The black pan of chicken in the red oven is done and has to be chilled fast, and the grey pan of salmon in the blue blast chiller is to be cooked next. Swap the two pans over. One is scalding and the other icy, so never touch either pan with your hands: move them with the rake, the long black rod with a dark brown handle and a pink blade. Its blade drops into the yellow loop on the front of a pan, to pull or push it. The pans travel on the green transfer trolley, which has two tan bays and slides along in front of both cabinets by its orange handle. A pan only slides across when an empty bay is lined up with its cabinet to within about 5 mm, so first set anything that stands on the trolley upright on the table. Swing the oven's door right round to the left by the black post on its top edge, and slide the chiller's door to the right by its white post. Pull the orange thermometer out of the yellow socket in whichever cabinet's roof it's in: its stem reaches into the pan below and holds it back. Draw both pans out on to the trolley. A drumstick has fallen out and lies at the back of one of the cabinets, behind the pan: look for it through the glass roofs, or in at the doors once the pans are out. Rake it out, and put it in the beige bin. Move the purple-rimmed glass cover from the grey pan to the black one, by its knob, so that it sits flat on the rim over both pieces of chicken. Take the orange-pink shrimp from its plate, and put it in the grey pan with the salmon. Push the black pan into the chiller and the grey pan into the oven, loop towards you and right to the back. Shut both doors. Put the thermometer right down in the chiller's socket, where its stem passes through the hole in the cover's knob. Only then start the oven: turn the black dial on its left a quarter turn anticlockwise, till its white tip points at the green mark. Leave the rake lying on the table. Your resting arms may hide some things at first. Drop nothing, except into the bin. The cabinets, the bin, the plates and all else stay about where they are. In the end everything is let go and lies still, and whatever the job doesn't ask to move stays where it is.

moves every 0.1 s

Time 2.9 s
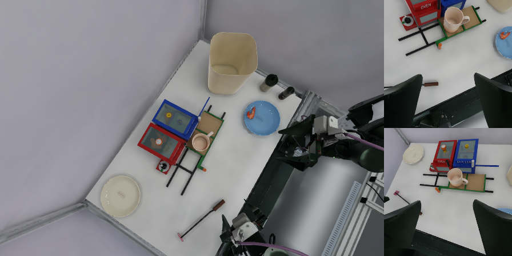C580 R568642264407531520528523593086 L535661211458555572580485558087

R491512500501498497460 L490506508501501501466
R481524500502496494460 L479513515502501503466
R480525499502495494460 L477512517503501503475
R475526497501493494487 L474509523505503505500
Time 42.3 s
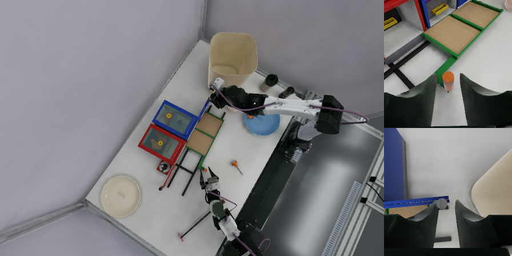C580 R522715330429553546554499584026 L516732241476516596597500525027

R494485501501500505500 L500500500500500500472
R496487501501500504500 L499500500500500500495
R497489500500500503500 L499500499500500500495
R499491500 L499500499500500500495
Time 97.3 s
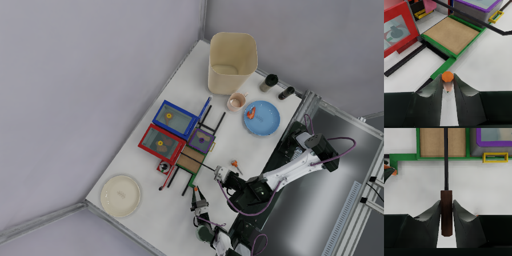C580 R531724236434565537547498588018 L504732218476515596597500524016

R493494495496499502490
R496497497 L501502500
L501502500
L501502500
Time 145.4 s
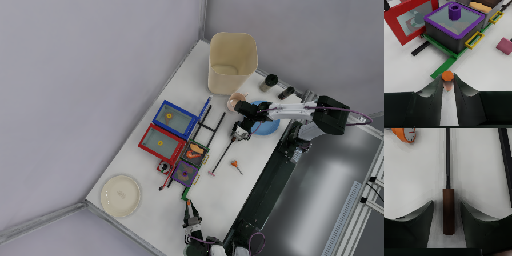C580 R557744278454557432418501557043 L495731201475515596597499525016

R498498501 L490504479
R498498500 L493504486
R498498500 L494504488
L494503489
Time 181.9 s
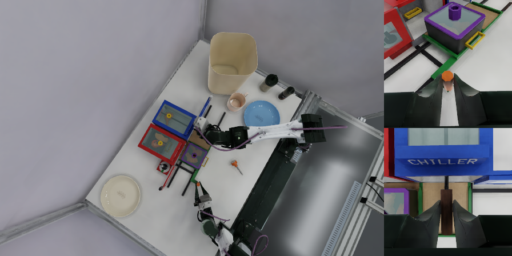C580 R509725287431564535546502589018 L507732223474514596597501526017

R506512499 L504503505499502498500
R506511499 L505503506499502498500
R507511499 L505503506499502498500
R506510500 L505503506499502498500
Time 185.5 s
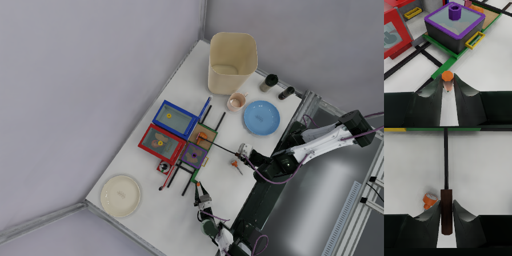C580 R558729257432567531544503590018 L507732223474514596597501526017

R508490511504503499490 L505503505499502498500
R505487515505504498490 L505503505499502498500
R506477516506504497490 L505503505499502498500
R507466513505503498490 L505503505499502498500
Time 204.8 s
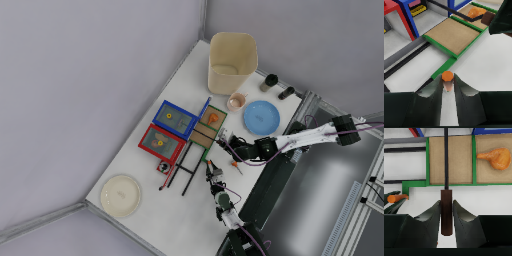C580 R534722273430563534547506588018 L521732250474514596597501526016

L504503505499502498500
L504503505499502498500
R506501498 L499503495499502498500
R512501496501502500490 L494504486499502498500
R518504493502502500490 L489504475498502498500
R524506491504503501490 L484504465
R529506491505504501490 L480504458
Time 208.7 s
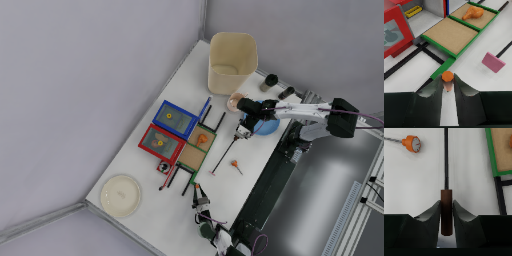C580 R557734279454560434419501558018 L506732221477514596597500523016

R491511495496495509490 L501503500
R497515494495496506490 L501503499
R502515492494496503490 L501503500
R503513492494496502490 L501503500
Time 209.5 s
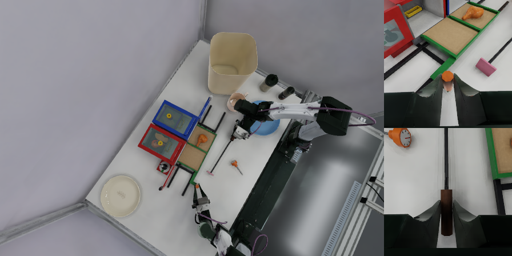C580 R554741279452557434417495556018 L506732221477514596597500523016

R510511491493498498490 L501503500
R511512491493498497490 L501503500
R511510492494498497490 L501503500
R510509493494498497490 L501503500
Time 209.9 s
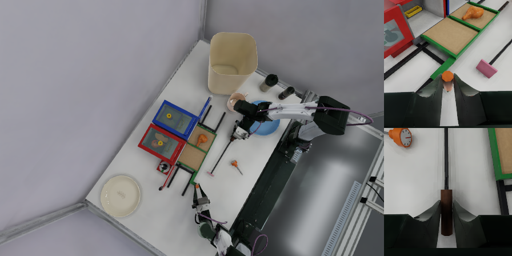C580 R554742279452556432417496555018 L506732221477514596597500523016

R510507493495498497490 L501503500
R510507493495499497490 L501503500
R510506493495499497490 L501503500
R510506494495499497490 L501503500
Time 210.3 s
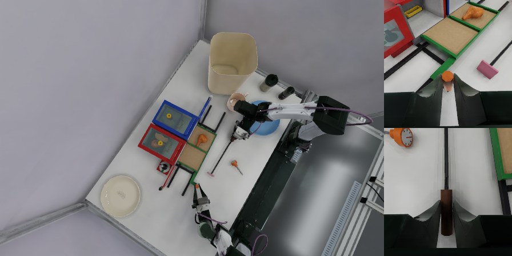C580 R555743278453556432417497555018 L506732221477514596597500523016

R509505494495499498490 L501503500
R507503496496499498490 L501503500
R505501497 L501503500
R504501497 L501503500
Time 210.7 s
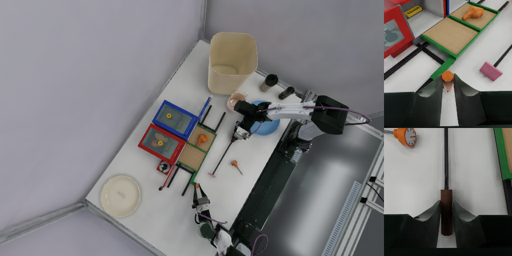C580 R556743278453554430416498555018 L506732221477514596597500523016

R504502497 L501503500
R504502498 L501503500
R503502498 L501503500
R503502498 L501503500
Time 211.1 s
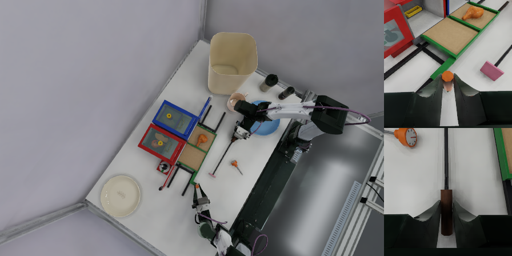C580 R556743278453553430416498554018 L506732221477514596597500523016

R503502498 L501503500
R503502498 L501503500
R503502498 L501503500
R503502498 L501503500
R503502498 L501503500
R502501499 L501503500
R502501499 L501503500
R502501500 L501503500
R502501500 L501503500
R502501500 L501503500
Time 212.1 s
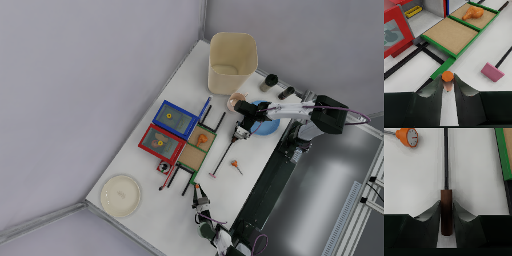C580 R556743277454553429416499554018 L506732221477514596597500523016

L501503500
L501503500
L501503500
R501501501501500500527 L501503500499499499529
R500501501501500500527 L501503500499499499529
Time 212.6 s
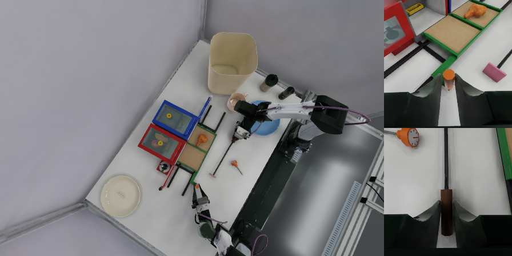C580 R558744276455553428416502554030 L505734219473517595596499527032

R500501501501500500525 L502500501500501500523
R493500506504500503500 L507491508504506501500
R492500507505501504500 L509487510505508502500
R492500507505501504500 L509487510505508502500
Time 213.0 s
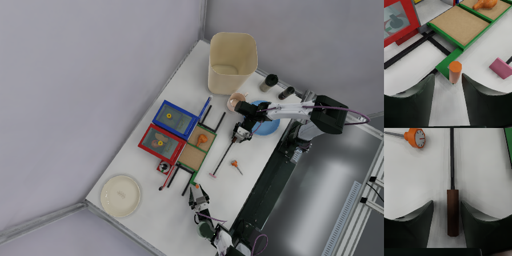C580 R559744276456552427416505554043 L504736218470521593595499531045

R492500507504501503500 L508488509505507502500
R493500507504500504500 L506488508505506502500
R493499506504500503500 L504491506504504502500
R498484510503500503500 L504482495502502501500
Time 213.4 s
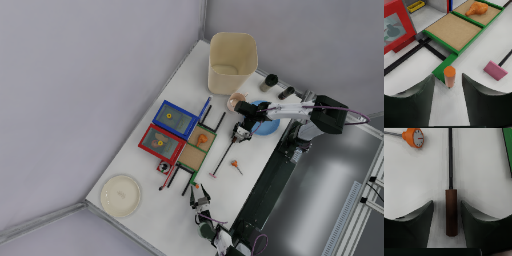C580 R558744276456552427416504554043 L505733220475516595597500525045

R502469514503500503500 L504473484
R494457516504506500531 L494461476497502499506
R485446515504511499531 L485459470492503497506
R474450506504514499523 L475480477485505492505
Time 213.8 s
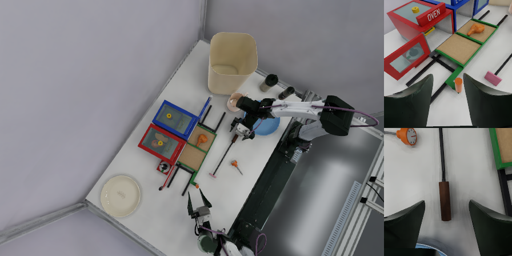C580 R557737282452559435420503561073 L501713215475508596597510524050

R471461501502516498500 L471498486481507487500
R472472494501516496500 L473514491480509484500
R469475494501517497500 L474517491480509485500
R464471498502518499500 L474512491481508487500
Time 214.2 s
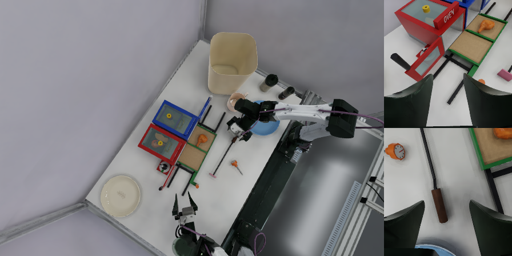C580 R552734281449567445431507572074 L487709214482523596598507516050

R461469499502518501500 L474504491483508490500
R460468499502518501500 L474501491484509491500
R461470498502518501500 L475501490484509491500
R462473497502517500500 L476501489484509491500
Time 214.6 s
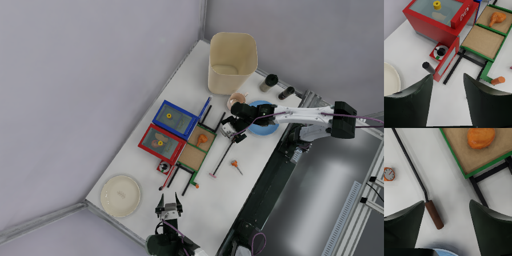C580 R544729282444572458445506583074 L473704215489535593599507508050

R461476497503519499500 L477502493484509491500
R459476496503520498500 L478503496484509491500
R466477496502517499500 L488507495487507491500
R466476496502519497500 L500518501489504491500
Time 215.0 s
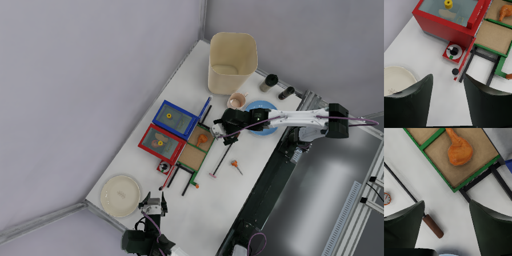C580 R534726282441576473461503592074 L461701217497544590600507500050

R467477497502520496500 L513528506491502491500
R472479496501516497500 L514524506493501492500
R473484495501515498500 L511523508494500494500
R478488495501514497500 L507524506495499494500
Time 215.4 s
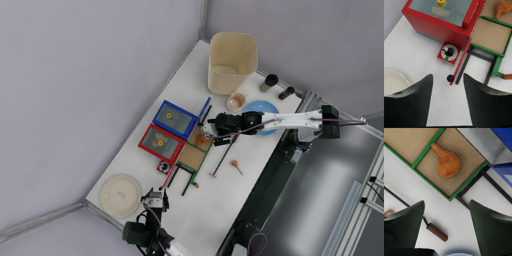C580 R526723282442580485477501597074 L464704221501547588600505496050

R475488495501513498500 L505524504496498495500
R478487494500509499500 L504524501496498494500
R484491494499505501500 L505521499496498494500
R488493494499502502500 L504517497496498495500
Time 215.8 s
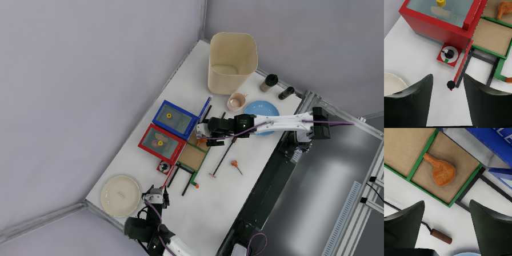C580 R522724282445583493487500599074 L463706223501547588600504496050

R488494493498500504500 L505515495496498495500
R487495492498499504500 L506515494496498495500
R485494491498499505500 L507515494495498494500
R483493491498498506500 L507515494495498494500
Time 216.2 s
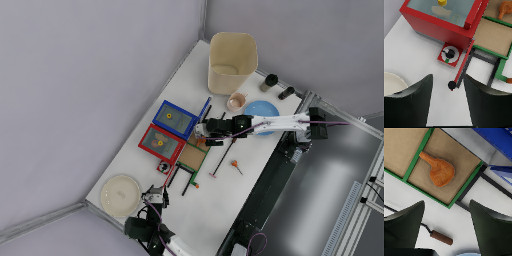C580 R522727282447585495489500599074 L463707223501547588600504497050

R482492491498498507500 L506513494496499495500
R482488491498498507500 L506510495497499495500
R483485491498498508500 L506508496498500496500
R485484491498497508500 L503504498
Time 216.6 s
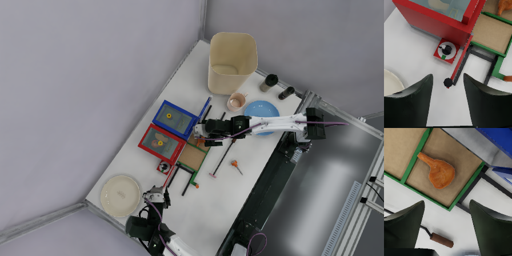C580 R521729282448585495490499599074 L465710222502550587600500498050

R484483491498497508500 L501501499
R485483492498497508500
R486483492498497507500 L499498500
R487484492498497507500 L499497500
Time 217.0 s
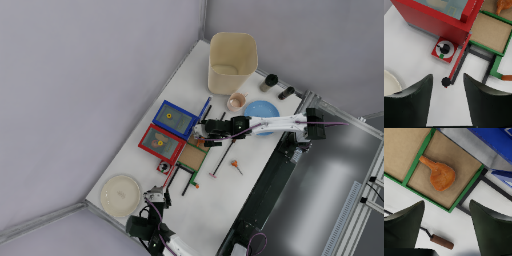C580 R520728282446584495489499599074 L465711222502550586600498498050

R489486494498498506500 L499497500
R494491495498498504500 L498497500
R498494497 L499498500
R500496498 L499497500
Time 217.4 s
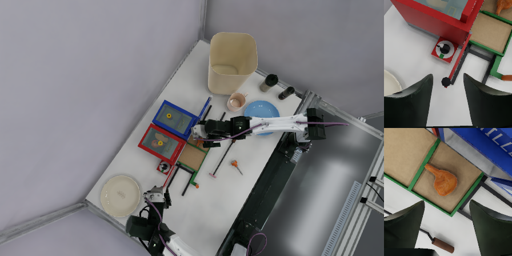C580 R517726280443582493488500599074 L465711222502550586600498498050

R500496499 L499497500
R501496500 L499498500
R501497501 L499498500
R501497501 L499498501
R501497501 L499498500
R501497501 L499498500
R501497501 L499498500
R501497501 L499498500
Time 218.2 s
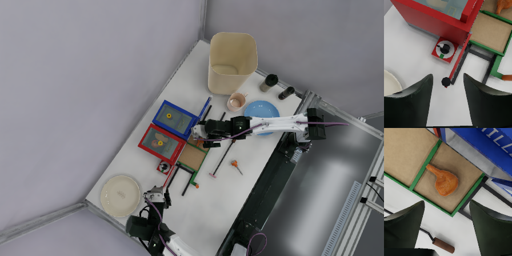C580 R517726280442581492487501599074 L465711222502550586600499498050

R501498501 L499498500
L499498501
L499498500
R501502501 L499498501
R501502501 L499498500
L499498501
R501502501
R501502501
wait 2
R495507500500506499500
R489513499500511499500
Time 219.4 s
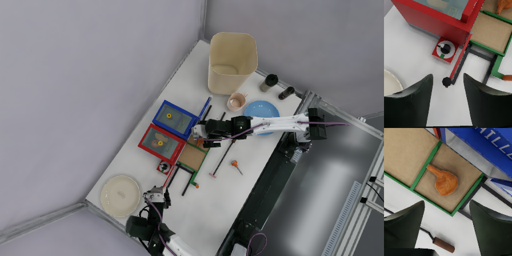C580 R517725280442581493488501599074 L465710222502550586600499498050

R485520498500514499500
R482526497500514499500
R484532497500512498500
R486530499500511498500
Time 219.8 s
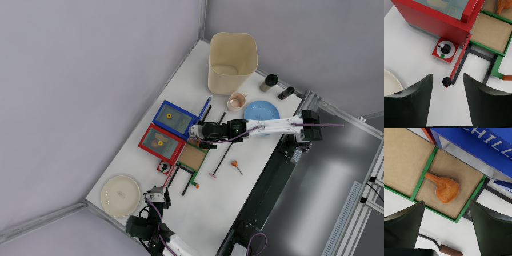C580 R514729279442582498499501600074 L465710222502550586600499498050

R488524500500508500500
R488519500500506501500
R489518500501503501500
R492522499
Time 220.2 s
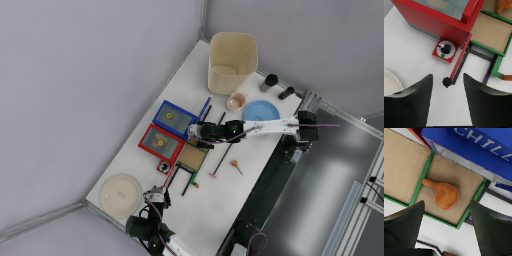C580 R512731280441581500503502600074 L465710222502550586600499498050

R493525499
R495526499
R496523499
R498521498
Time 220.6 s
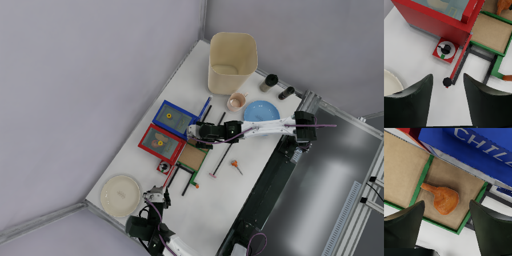C580 R511733280440580501503501600074 L465710222502550587600500498050

R499519498
R500519498501502497500
R500520499501502497500
R500520498500502497500
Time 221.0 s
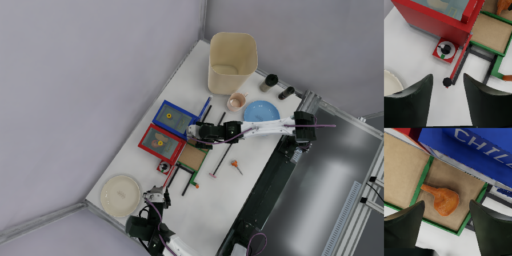C580 R510734280440580501504501600074 L465710222502550587600500498050

R501518499500501497500
R501512499
R501504500
hold
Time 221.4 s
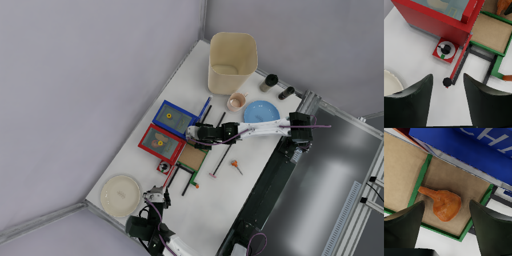C580 R510738279442581502504501600074 L465710222502550587600500498050

hold
hold
hold
hold
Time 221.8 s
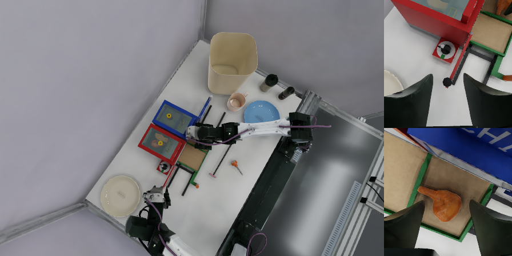C580 R511738279442582502505501600074 L465710222502550587600500498050

hold
hold
R501499500500500500460
R501499500500500500460
R500499500500500500460
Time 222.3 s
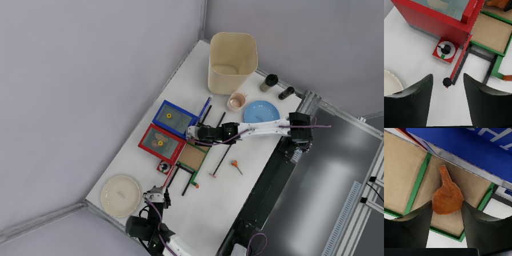C580 R511738279442582502505501600045 L465710222502550587600500498050

R500498500500500500460
R499498500500500501460
R499498500500500501460
R500483500
R500469500
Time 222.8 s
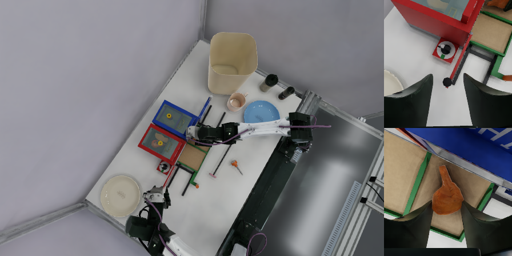C580 R511739279443582502505501600044 L465710222502550587600500498050

R504451503
R506433505500502502490
R516420511501504504490
R527417517501506504490
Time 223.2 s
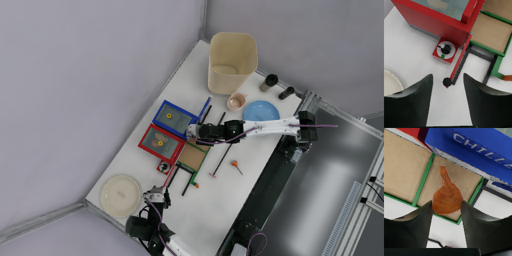C580 R512727279443582502505501600044 L465710222502550587600500498050

R536421523501508503490
R539425525501508502490
R539429530501510501490
R541432532501510500490
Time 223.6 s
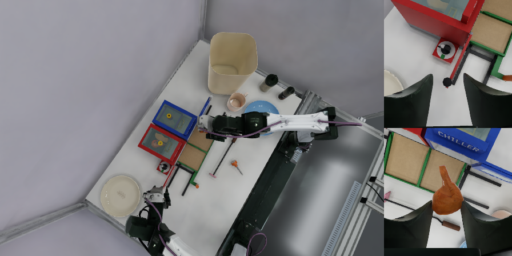C580 R522703284439579506511500599044 L465710222502550587600500498050

R542435534501511500490
R544437537501511500490
R545443544501513500490
R546447550501514501490
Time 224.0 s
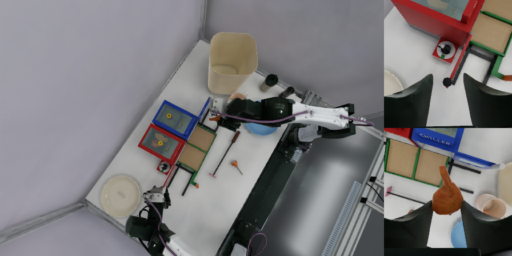C580 R532685295438578513521500598044 L465710222502550587600500498050

R542459550501514500490
R537468548501512500490
R532474543501511500490
R523482529501506500490
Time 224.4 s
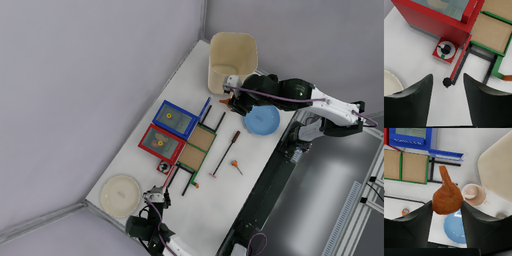C580 R541676309441577522535500594044 L465710222502550587600500498050

R521482529502506501490
R521480532502506503490
R523476540502508504490
R519478533502506504490
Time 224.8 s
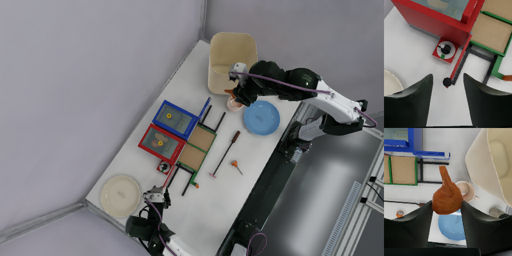C580 R546674320443577528543499590044 L465710222502550587600500498050

R517478532502506504490
R516481532502505504490
R518480539502507504490
R514485533502506503490
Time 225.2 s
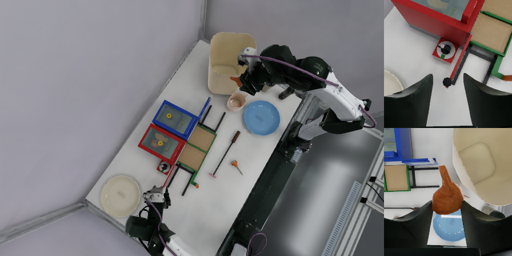C580 R551668330442574534551500586044 L465710222502550587600500498050

R508490534501505502490
R502497536500505501490
R501500546500507500490
R502502538500506500490
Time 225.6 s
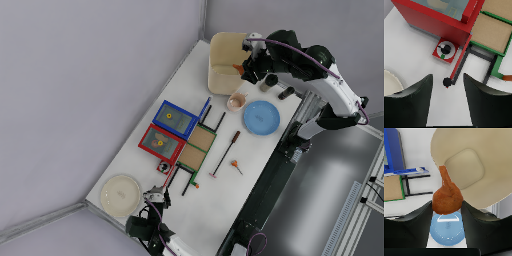C580 R552666339443572539556500583044 L465710222502550587600500498050

R500504537500505500490
R496504536500504501490
R492503545501506502490
R495504538501505501490
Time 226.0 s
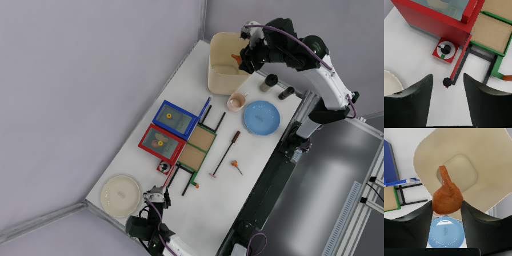C580 R550667351445571544562501578044 L465710222502550587600500498050

R495508534500505501490
R496508528500504501490
R495504530501504502490
R496505530501505502490
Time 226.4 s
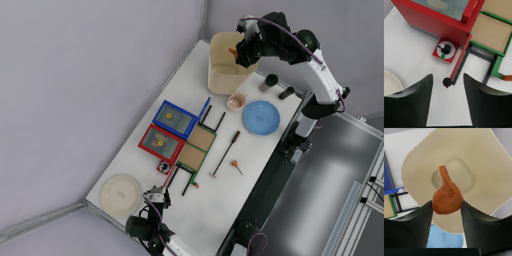C580 R548670359447571546565501576044 L465710222502550587600500498050

R496505528501504502490
R499504519501503501490
R500503514501502502490
R501504511501502502490
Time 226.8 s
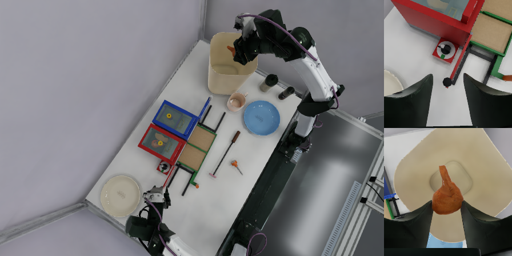C580 R547672362448572546566501575044 L465710222502550587600500498050

R501506511501502502490
R503503509502502503490
R503496509504502504490
R504491508504502506490
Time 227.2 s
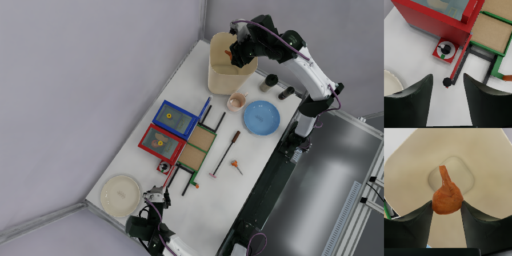C580 R547680363451575543566501575044 L465710222502550587600500498050

R504484509505502506490
R504483509505502506490
R504483508504502505490
R505484507504502505490
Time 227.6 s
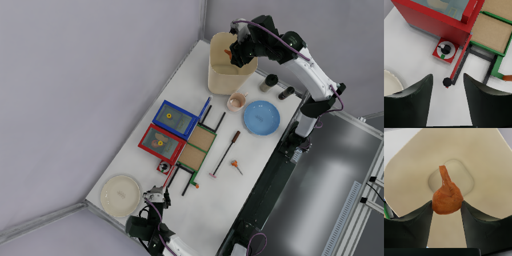C580 R546680363449573545567501575044 L465710222502550587600500498050

R506485506503502504490
R506485506503502504490
R505486505503502504490
R503489504502501503490
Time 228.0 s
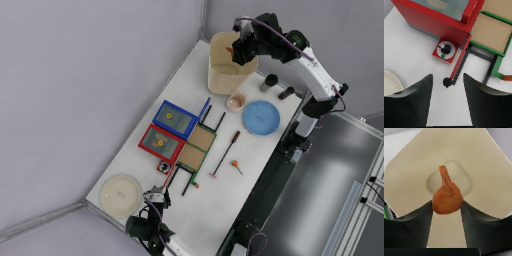C580 R548677365448571547568501573044 L465710222502550587600500498050

R500494501
hold
R498503500
R498502500
R498503500
R498502500
R499502500
R499502500
R499503500
R499503500
R499503500
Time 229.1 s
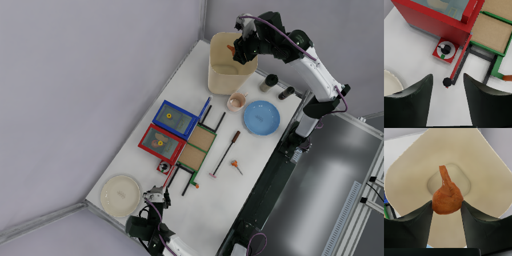C580 R548675365447570548568501573044 L465710222502550587600500498050

R499503500500500499530
R499503500500500499530 L499500500
R499503500500500499529 L499500500500500500460
R499503500 L499500500500500500460
